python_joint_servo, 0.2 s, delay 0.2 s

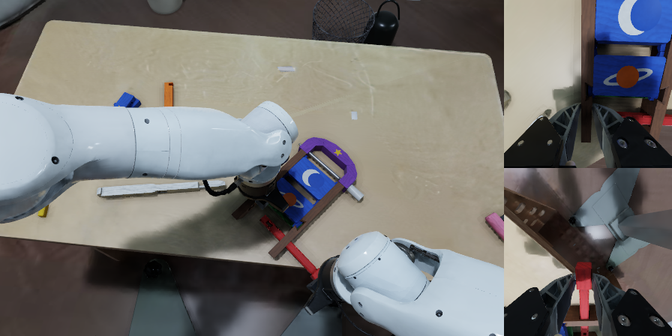R joints 4 -29 -43 -121 -93 -44 14, 299 -175 28, 9 15 -98, -79 62 2, 22. L joints 1 -87 32 -67 -146 51 38, 434 -24 25, 0 1 -100, -57 -82 -1, 16. Camera 181 -62 745, 41 7 -91, 17 -99 0
right.servo_j([0.077, -0.502, -0.744, -2.113, -1.618, -0.760, 0.246])
right.gripper.move(0.022)
left.servo_j([0.020, -1.512, 0.555, -1.170, -2.550, 0.893, 0.658])
left.gripper.move(0.016)

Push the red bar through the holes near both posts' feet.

right.servo_j([0.096, -0.557, -0.760, -2.093, -1.568, -0.742, 0.266])
right.gripper.move(0.000)
left.servo_j([0.025, -1.514, 0.551, -1.170, -2.552, 0.895, 0.652])
left.gripper.move(0.000)
